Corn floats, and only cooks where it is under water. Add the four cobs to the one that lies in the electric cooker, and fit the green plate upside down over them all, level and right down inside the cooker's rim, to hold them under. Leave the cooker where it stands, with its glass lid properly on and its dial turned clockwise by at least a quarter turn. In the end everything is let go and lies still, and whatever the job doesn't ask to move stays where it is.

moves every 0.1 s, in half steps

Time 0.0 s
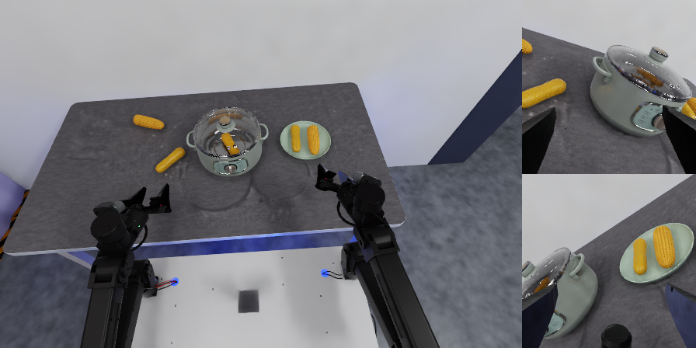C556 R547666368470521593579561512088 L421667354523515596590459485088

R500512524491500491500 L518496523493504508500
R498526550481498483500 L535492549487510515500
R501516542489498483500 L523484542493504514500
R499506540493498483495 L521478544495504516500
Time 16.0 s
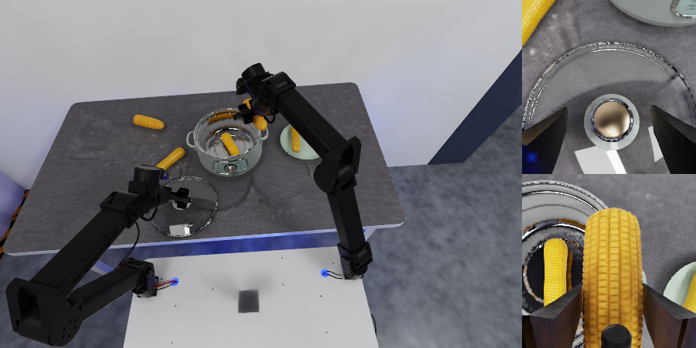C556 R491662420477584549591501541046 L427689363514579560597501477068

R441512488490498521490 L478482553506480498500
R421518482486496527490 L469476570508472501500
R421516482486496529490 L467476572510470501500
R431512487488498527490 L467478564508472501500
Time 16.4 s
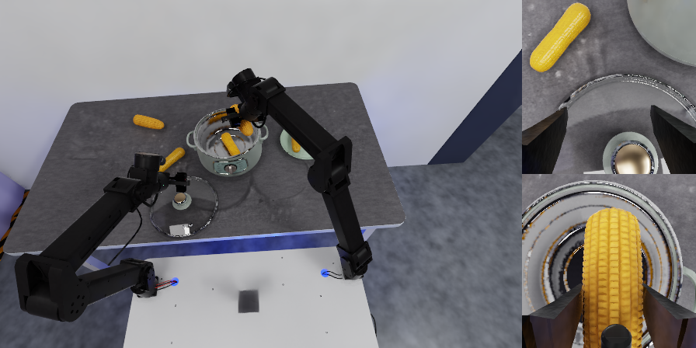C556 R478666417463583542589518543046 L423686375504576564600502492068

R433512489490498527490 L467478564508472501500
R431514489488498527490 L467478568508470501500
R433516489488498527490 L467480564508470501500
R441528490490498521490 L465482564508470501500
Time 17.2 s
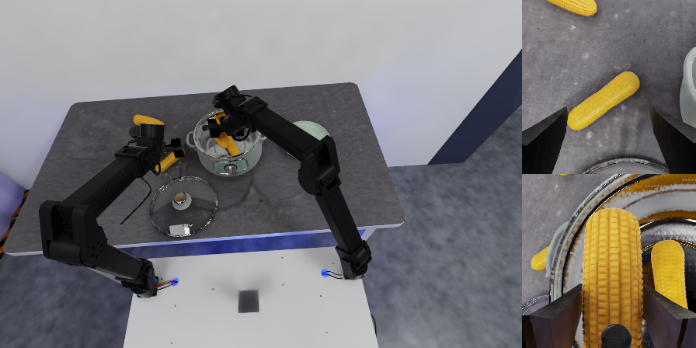C556 R458678413444577533581542541046 L412680400480570568597502526068

R477550506 L465502562508472501500
R482546505 L466508560508472501500
R484542505 L465514564508470501500
R486540505 L463516562508470501500
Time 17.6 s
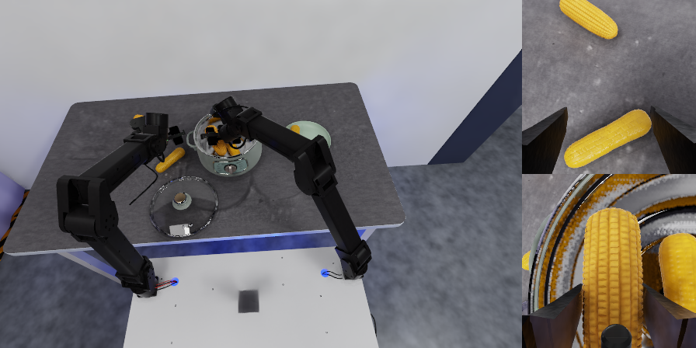C556 R455687413444576532581543541046 L407681413469567567591500542068

R490534503 L464522560508470501500
R494528504 L463528564508470501500
R496524504 L465532562506470500500
R498518504 L466534560506470500500
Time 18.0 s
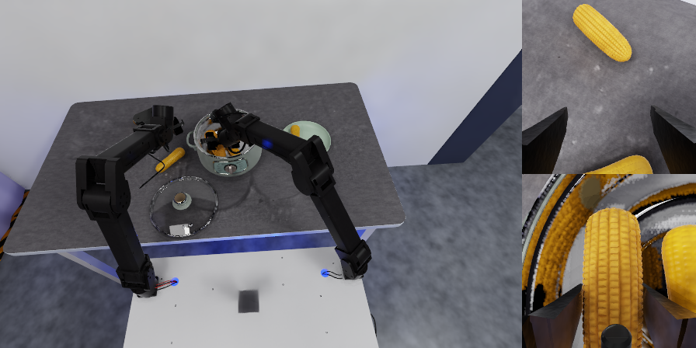C556 R453692413443576532580543541046 L402686425458564564582498557068

R498510504 L464536558508468503500
R500506504 L464540556506468502500
R500504502500502498514 L464540556506470502500
R500504502500502498511 L462540555506470500500
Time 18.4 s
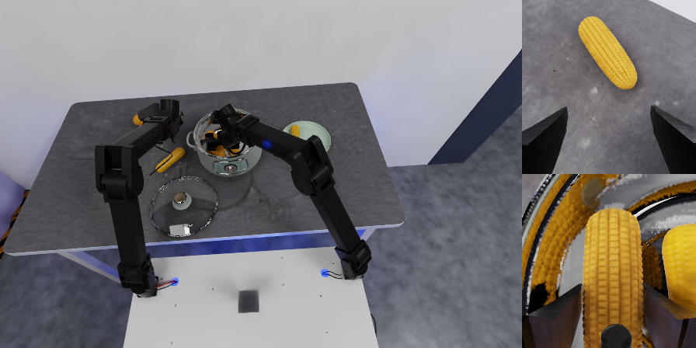C556 R453693413443576532580543541051 L396692438447561559571495570068

R500504502500502498508 L464538548504472500500
R502504502 L469536540502474502500
R502504502 L473534534500476502500
L481528517498484502500
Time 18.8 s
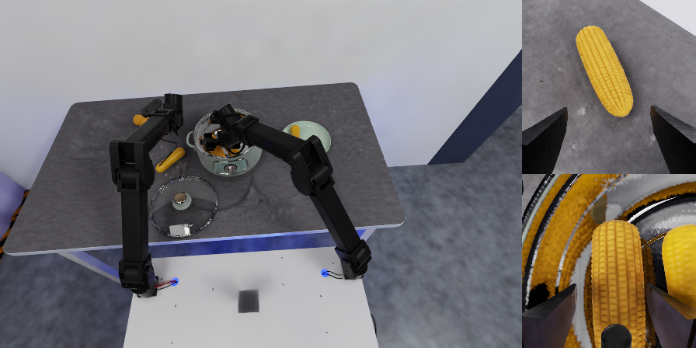C556 R453693413444576532581543541056 L392696447439559553561492579068

L486522497496492502500
R513480493 L490512493
R523456488 L492510495
R533434486 L492512495
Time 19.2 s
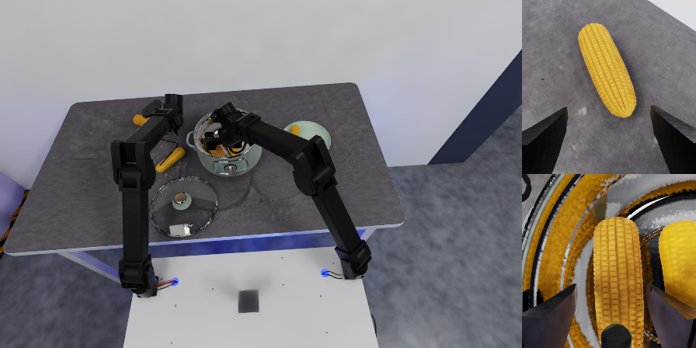C556 R455689412444576532581542540056 L392697447438559552560492580068

R541428491502498498500 L492512495
R541444491 L494510496
R542446495502498494500 L496510498
R546440499505498492500 L498508498
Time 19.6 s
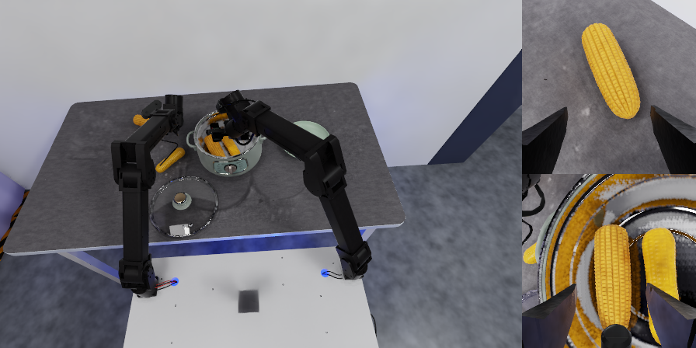C556 R463677411446577533582540541056 L391698447437559551559493580068

R544440501505498492500 L498504498
R546442503505498492500
R544450501503500492500
R540456501503500492500
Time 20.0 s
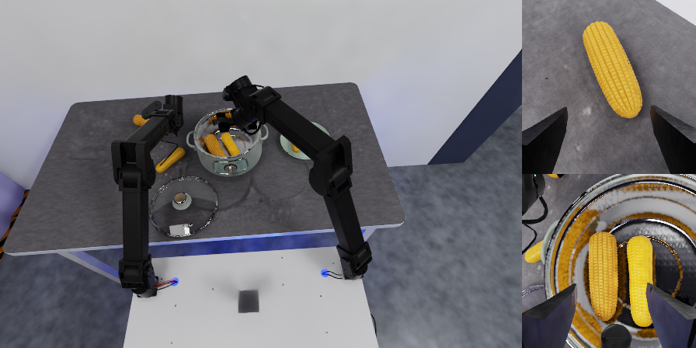C556 R470667412449579535584535542056 L391698446437559551559494580068

R532462500502498494500
R520478497
R518482497502498496500
R516480499
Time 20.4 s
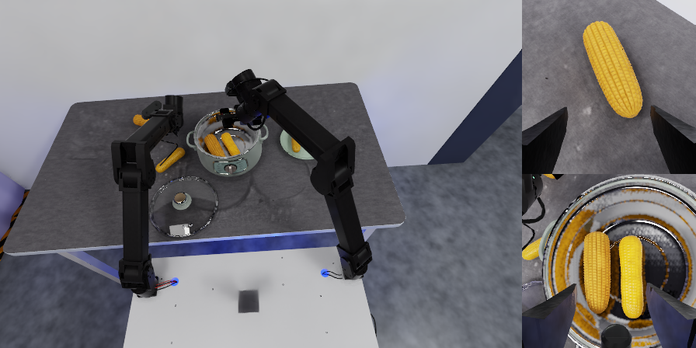C556 R473663412451580535584533543056 L391698446437559551559494580068

R516476501
R516478501
R514482499502500498500
R514480499
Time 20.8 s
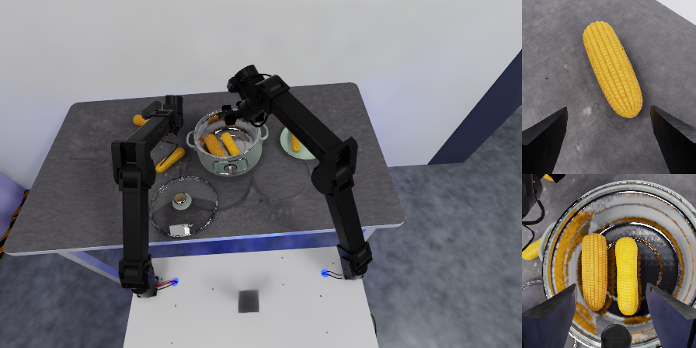C556 R475660412452580536585532543056 L391698446437559551559494580068

R514480501
R514482501502500498500
R510488501
R504494498
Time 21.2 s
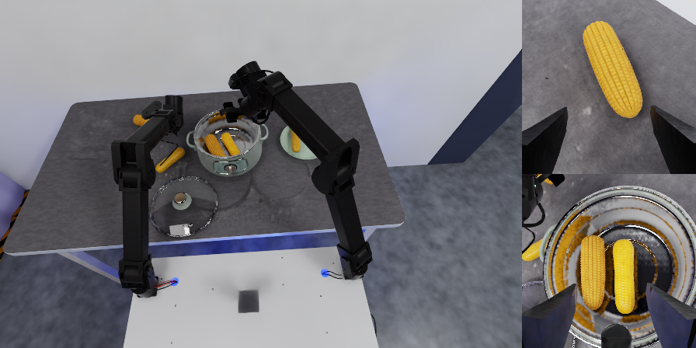C556 R477658412452580537585531543056 L391698446437559551559494580068

hold
hold
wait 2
R528510504502504496500 L485508515508496495500
R551524510504510494500 L468514528517492489500
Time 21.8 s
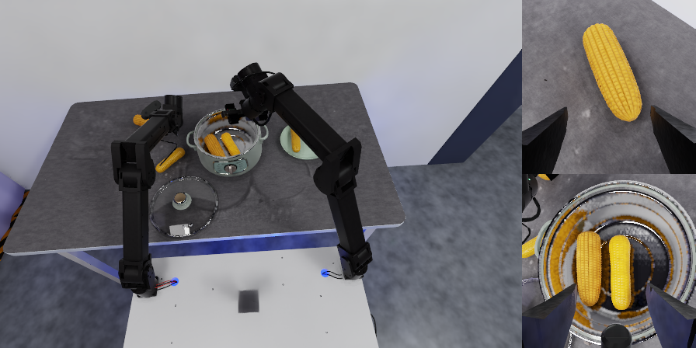C556 R480660412455581537586529541056 L389699448437558551558491581068

R567528517507516492500 L459522535519492485500
R567524521509516493500 L463522533517494485500
R563522519509514493500 L473520534517496487500
R565524517509516493500 L480522533511498493500
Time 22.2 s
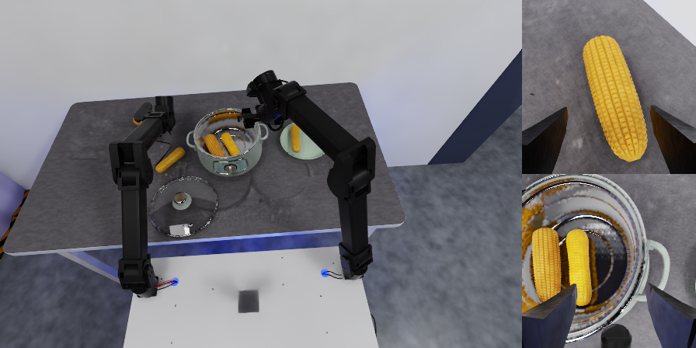C556 R493666414464583543592523533056 L381702453438557554552478583068

R565526517509516493500 L480526531504500496500
R563526517509516493500 L480526529
R565528519511516493500 L482524521
R565530517511518493500 L487522515
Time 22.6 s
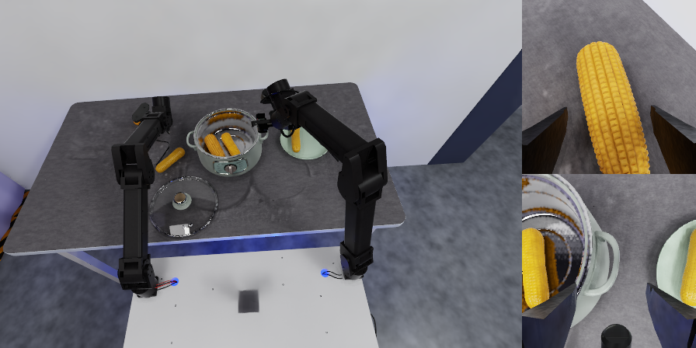C556 R506673416474583550596516524056 L377706458438556554550476583068

R563528517511518493500 L493518514
R561532516509518491500 L497514510
R561536516509518491500 L499512508
R559538514509516493500 L502510506
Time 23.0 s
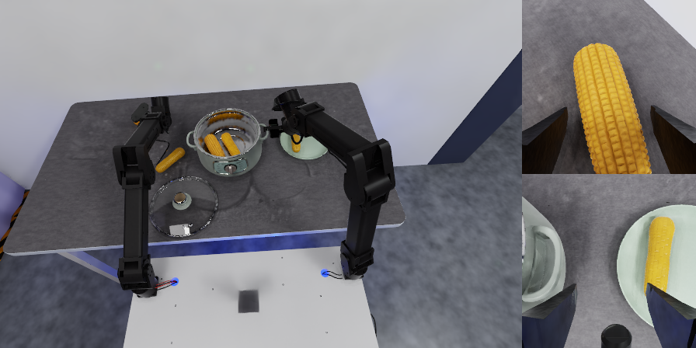C556 R518681418485582555599509514056 L375707459438556554550476583068

R553540514509518493500 L504508504
R551544516511520491500 L504508502
R543540513509518491500 L504508502
R537536513508516495500 L504508502498504498460
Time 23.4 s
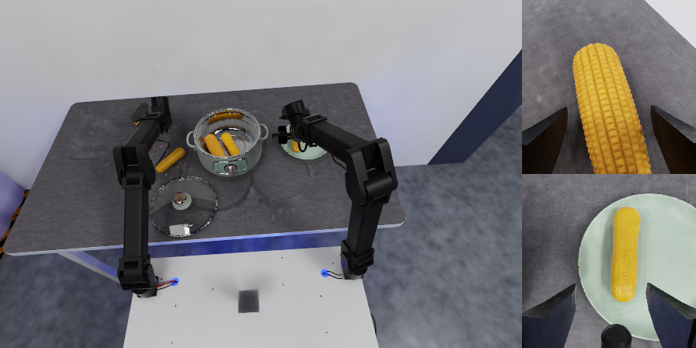C556 R527690420496581559600502504056 L375707459438557554551476583062

R531532512508514495500 L504508502498504498460
R520520507506510496500 L502506502498502500460
R508504505504506500500 L502506500498502500460
R502498504 L502504500498502500460
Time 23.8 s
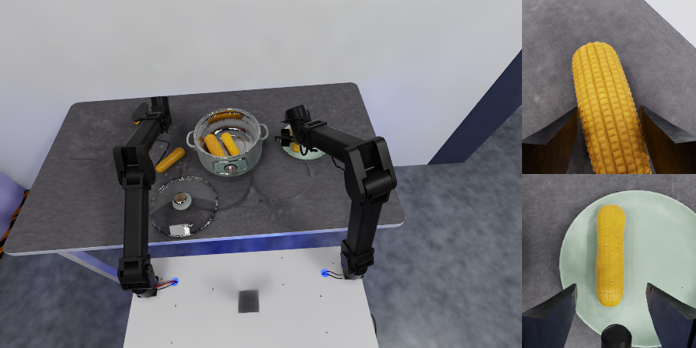C556 R530693421501579561600499500056 L376708460439557555551476582050

L502504500500502498460
L504474498
L504444496
L504446498
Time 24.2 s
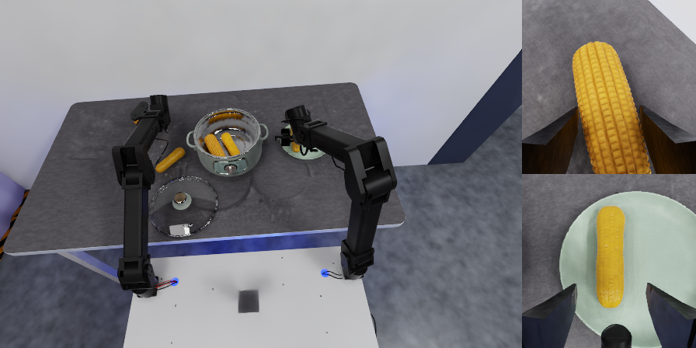C556 R531693421501579562600500499056 L376705459440559554552477582050

L514428497502506498490
L527422492502512496490
L533410490500516496490
L525432494502512498490
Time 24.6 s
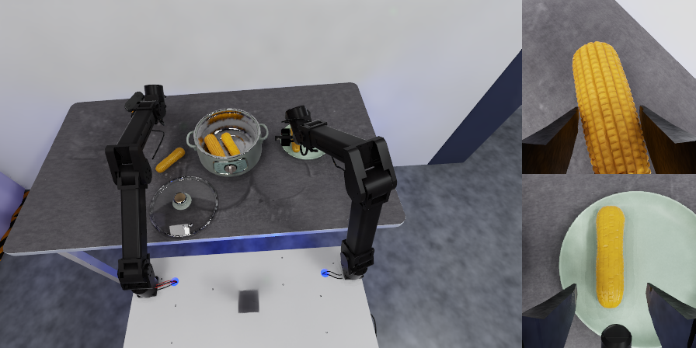C556 R531693421501579562600500499056 L380693458446561558557476578050

L533444488500510498490
L545444483500512496490
L554432480500514494490
L539442489504512496490
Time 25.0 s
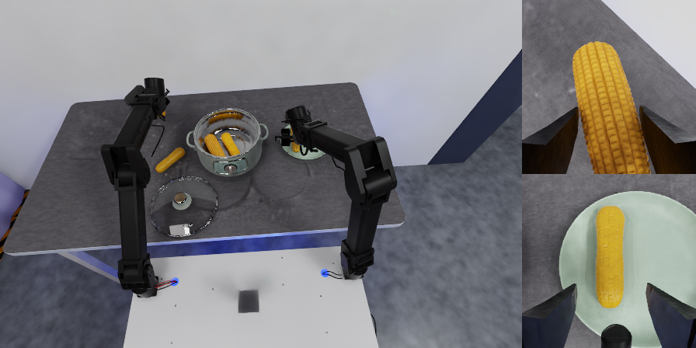C556 R531693421501579562600500499056 L388684455454564562563474574050

L541456483502510498490
L552464478500512498490
L562454476500514496490
L551456484504512496490
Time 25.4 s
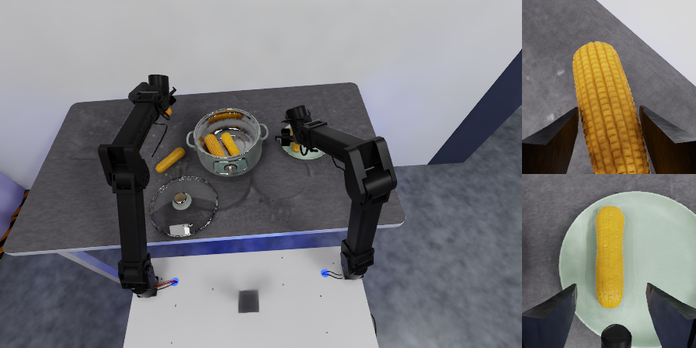C556 R531693421501579562600500499056 L398679451461566564568474569050

L539466485502508498490
L531474484502504498490
L533474484502504498490
L531472488504504498490
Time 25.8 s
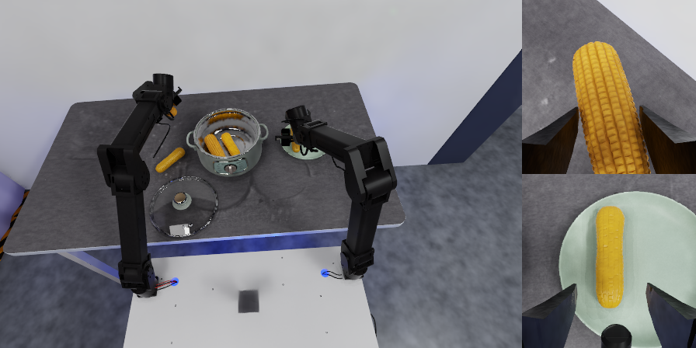C556 R531693421501579562600500499056 L404677448465567565571474566050

L525476492
L519478493504502498490
L513478493
L513476493
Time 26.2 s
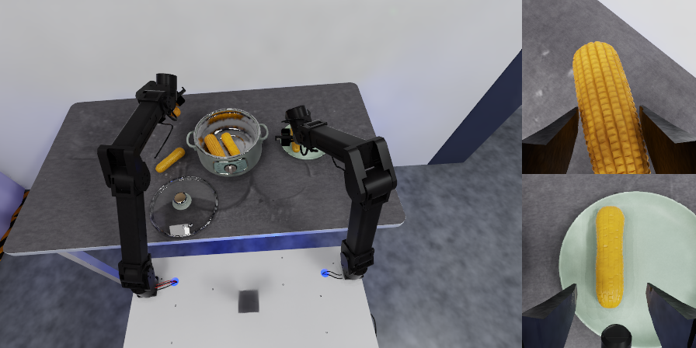C556 R531693421501579562600500499056 L407676447467568565572474564050

L515476493506500498490
L517478493
L510478497
L504478500
